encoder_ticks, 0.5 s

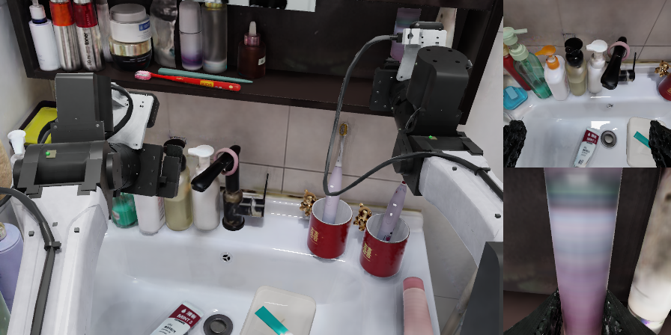R joints 9 83 72 15 3 -1, 477 -125 416, 99 9 6, 9 -100 2, 29. L joints 17 50 65 -49 15 10, 271 230 316, 84 0 -54, -1 -100 -1, 94. Camera -252 0 717, 80 11 -59, 16 -99 3
2148,2991,2866,2216,2083,2035,29,2245,2617,2788,1496,2214,2161,94

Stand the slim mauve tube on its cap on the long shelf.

2148,3007,2871,2203,2083,2048,42,2245,2617,2788,1496,2214,2161,94
